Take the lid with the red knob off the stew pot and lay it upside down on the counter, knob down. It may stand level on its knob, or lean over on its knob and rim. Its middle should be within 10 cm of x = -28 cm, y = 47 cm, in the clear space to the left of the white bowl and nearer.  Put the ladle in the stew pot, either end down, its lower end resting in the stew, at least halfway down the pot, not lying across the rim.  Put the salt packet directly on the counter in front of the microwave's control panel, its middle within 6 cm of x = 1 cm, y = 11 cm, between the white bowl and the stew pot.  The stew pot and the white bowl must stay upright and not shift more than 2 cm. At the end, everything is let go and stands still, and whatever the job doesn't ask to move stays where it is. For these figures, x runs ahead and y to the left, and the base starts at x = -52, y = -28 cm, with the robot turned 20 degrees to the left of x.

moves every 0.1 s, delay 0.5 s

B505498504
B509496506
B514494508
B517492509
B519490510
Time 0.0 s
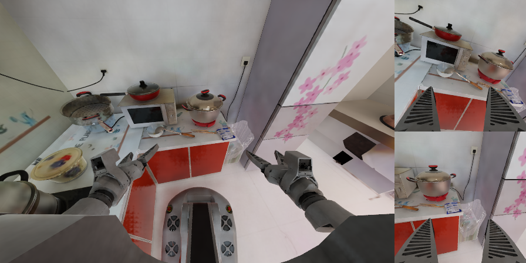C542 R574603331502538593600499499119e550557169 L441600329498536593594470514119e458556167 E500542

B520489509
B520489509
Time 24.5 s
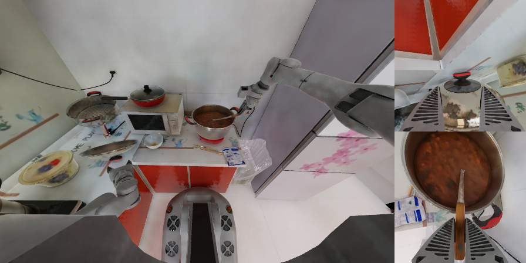C542 R574611416483593533515470594021e604545306 L381651343436545562424474440091e387567237 E500542

hold
hold
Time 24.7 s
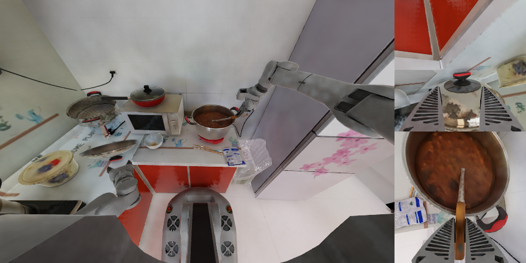C542 R573614415482593532514471595021e604545306 L381651343436545562424474440091e387567237 E500542

hold
R500500500500501499535
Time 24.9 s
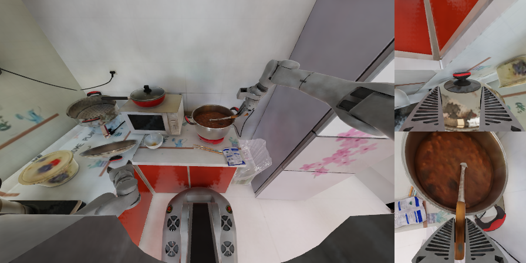C542 R573613416483593532514470594021e605544306 L381651343436545562424474440091e387567237 E500542

R500500500500500499535
R500499501500500500530
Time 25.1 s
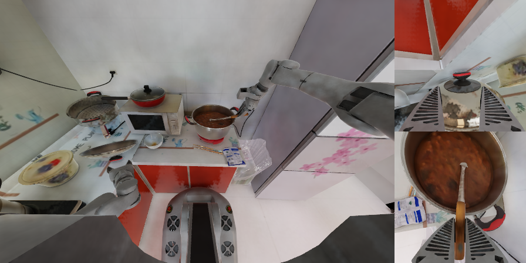C542 R573613416483593532514470594021e605544306 L381651343436545562424474440091e387567237 E500542

R501500501500500500506
hold
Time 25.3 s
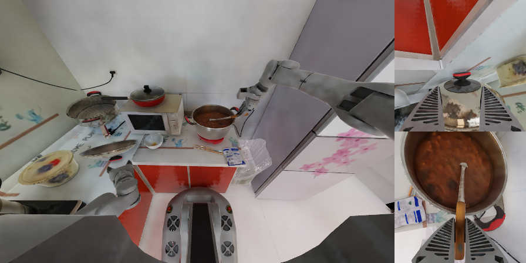C542 R573613416483593532514470594021e605544306 L381651343436545562424474440091e387567237 E500542

hold
hold
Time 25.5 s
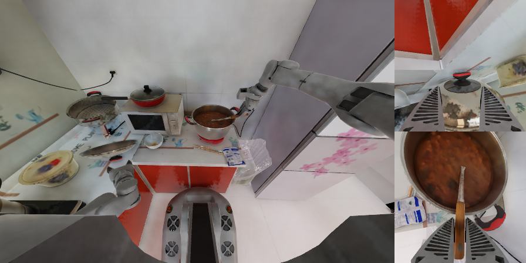C542 R573613416483593532515470594037e605544306 L381651343436545562424474440091e387567237 E500542

hold
hold
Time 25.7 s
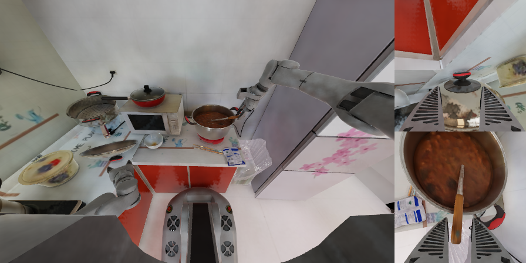C542 R574613416483593532515470594054e605544306 L381651343436545562424474440091e387567237 E500542

R501490496
R503481493
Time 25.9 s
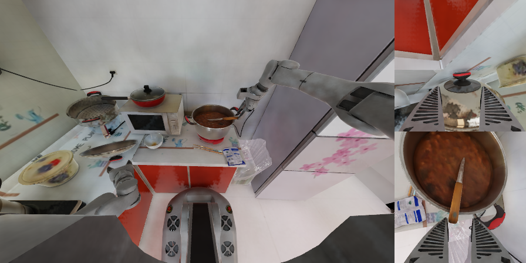C542 R574613416483593532515470594054e605544306 L381651343436545562424474440091e387567237 E500542

R505475485500502501500
R506472480500504502500
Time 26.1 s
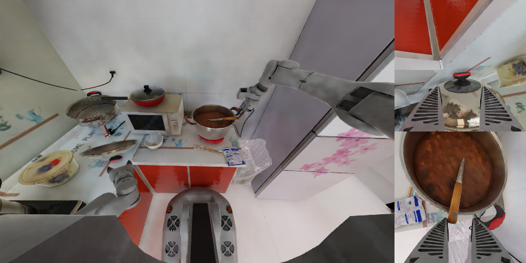C542 R574613416483593532515470594054e605543306 L381651343436545562424474440091e387567237 E500542

R504480469499508504511e526484480
R503488461498512505511e529485475
R504501453498517507519
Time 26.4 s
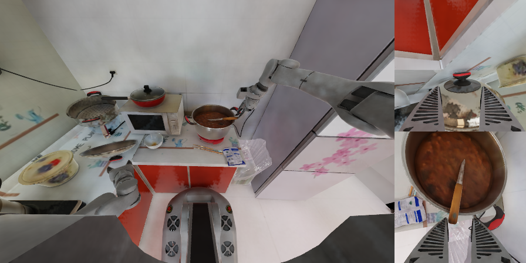C542 R573611415483593532514470594054e605543305 L381651343436545562424474440091e387567237 E500542

R500514447497520509514
R500533445496522509519
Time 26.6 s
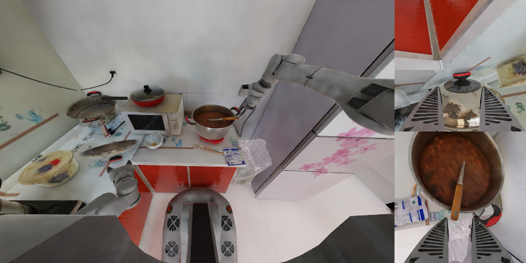C542 R574606412483593533515470594054e608541303 L381651343436545562424474440091e387567237 E500542

R500543448496523509513
R500553456496524509515
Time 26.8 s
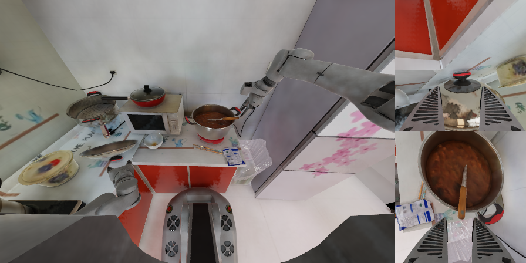C542 R573603405482593532522472593061e613539299 L381651343436545562424474440091e387567237 E500542

R501561461496524508510
R498569466496524508512
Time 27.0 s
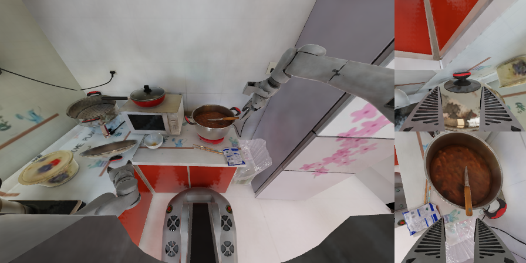C542 R572601397480592535534474590073e618538294 L381651343436545562424474440091e387567237 E500542

R494574469497524508508
R493571476499527509510e479561465
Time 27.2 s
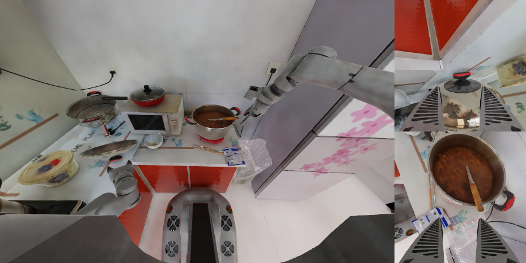C542 R570605389478590538550477584084e622542287 L381651343436545562424474440091e387567237 E500542

R493574476499530510507e476561457
R492574476500531511510e477555452
